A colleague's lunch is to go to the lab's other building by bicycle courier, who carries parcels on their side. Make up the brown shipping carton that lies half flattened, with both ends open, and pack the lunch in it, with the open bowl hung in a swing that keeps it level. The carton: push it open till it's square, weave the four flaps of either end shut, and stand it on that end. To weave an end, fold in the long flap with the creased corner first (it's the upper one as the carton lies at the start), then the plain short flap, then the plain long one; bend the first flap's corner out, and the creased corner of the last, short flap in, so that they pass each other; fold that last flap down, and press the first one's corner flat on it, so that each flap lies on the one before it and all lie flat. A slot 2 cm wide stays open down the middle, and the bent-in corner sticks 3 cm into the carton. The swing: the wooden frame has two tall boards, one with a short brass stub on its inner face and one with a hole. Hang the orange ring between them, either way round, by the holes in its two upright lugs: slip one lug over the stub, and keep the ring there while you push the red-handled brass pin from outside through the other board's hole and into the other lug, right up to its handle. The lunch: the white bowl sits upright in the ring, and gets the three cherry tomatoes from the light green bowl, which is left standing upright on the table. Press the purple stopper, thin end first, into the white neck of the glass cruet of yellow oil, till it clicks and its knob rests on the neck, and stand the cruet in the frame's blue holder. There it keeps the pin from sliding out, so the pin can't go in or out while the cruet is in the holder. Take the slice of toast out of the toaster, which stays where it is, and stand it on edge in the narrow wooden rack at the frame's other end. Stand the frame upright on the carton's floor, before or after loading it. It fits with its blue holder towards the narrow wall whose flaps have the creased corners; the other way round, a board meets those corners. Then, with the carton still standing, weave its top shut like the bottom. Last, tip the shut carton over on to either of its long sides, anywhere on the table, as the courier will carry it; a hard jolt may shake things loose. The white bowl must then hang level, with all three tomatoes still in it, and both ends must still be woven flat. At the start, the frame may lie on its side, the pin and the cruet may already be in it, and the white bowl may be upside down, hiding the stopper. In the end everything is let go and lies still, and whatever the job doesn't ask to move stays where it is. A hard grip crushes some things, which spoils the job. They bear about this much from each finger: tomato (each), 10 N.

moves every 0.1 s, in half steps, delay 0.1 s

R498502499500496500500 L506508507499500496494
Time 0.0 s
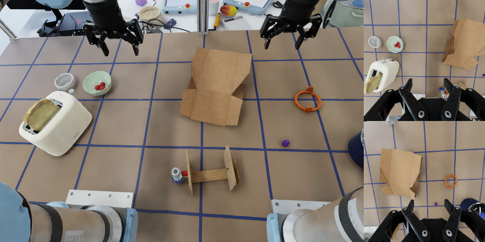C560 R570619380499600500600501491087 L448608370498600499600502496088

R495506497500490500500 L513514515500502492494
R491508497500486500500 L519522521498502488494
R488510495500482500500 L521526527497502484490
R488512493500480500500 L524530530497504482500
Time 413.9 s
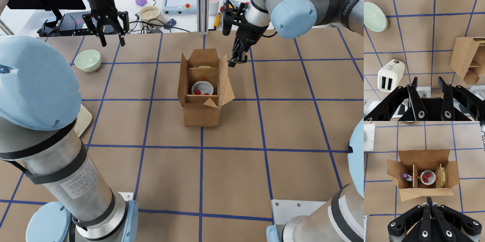C560 R534637384474597502508500600000 L434615392498595469600500492062

R510538520
R508544514
R505546509
R504548505
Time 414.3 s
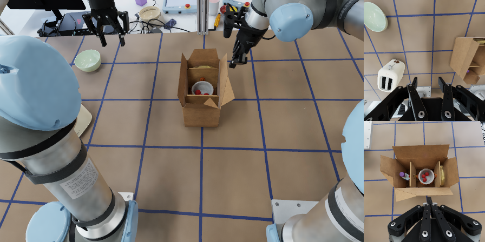C560 R535642386474597502508500600000 L434616392498595469600500492062

R501550504
R501546502
R490530503
R480514502
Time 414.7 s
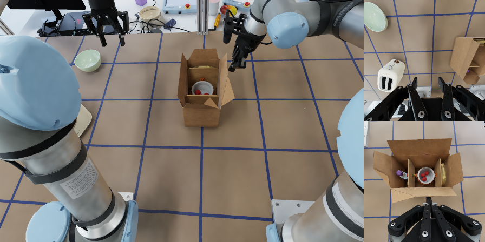C560 R535647386474597502508500600000 L434616392498595469600500492062

R470500503
R461490503
R462484505
R459484504
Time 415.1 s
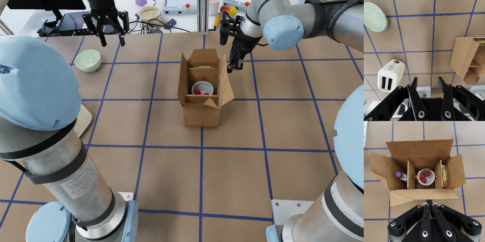C560 R532647386474597502508500600000 L434616392498595469600500492062

R457488504
R459490504
R457496504
R456502505
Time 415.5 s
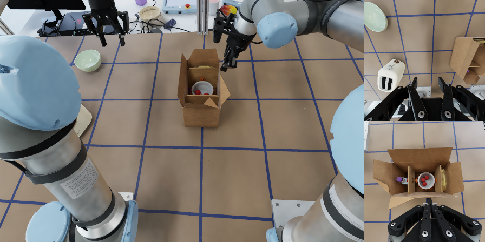C560 R527645387474597502508500600000 L434616392498595469600500492062

R457506504
R458514506
R458518506
R460522506
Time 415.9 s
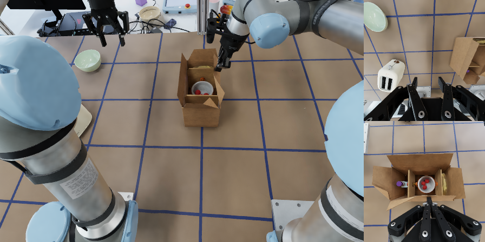C560 R522646387474597502508500600000 L434616392498595469600500492062

R464528505
R468534505
R470536505
R476542503
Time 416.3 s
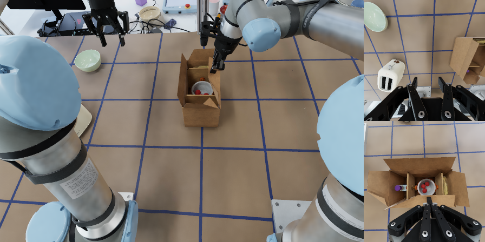C560 R518649388474597502508500600000 L434616392498595469600500492062

R480546502
R486538502
R492516500
R496494499
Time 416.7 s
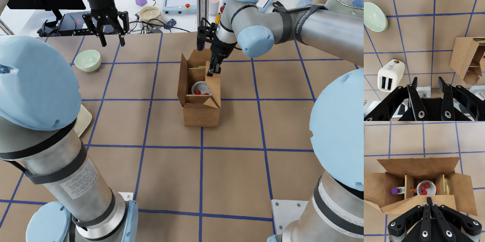C560 R515653388474597502508500600000 L434616392498595469600500492062

R498476501
R498464501
R499452502
R499448502
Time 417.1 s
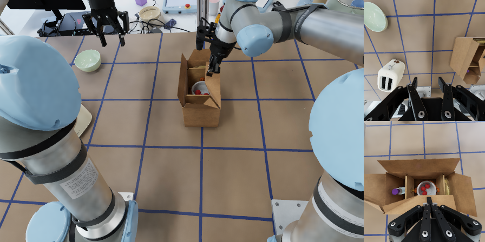C560 R515651388474597502508500600000 L434616392498595469600500492062

R500456500
R500454500
R500454500
R501452502
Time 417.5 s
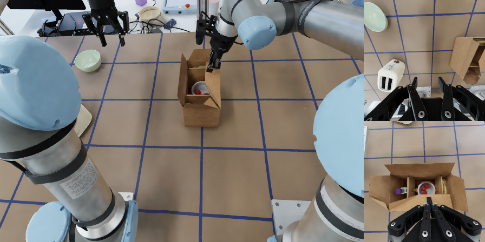C560 R515646388474597502508500600000 L434616392498595469600500492062

R501450502
R501448502
R501448502
R500456500
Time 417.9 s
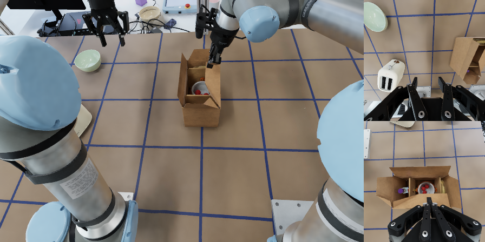C560 R515640388474597502508500600000 L434616392498595469600500492062

R500468500
R500478500
R501488502
R501492502
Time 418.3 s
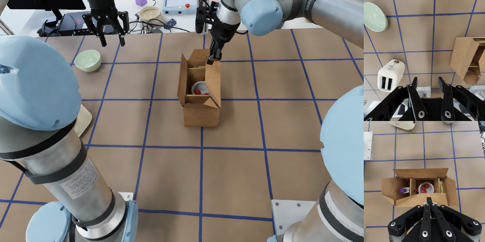C560 R515636388474597502508500600000 L434616392498595469600500492062

R499494502
R501496502
hold
hold
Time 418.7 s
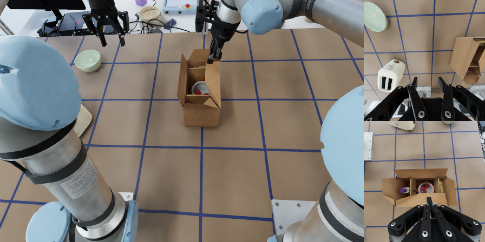C560 R515636388474597502508500600000 L434616392498595469600500492062

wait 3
R497500511
R494500523
R493502533
R492506542
R493506546
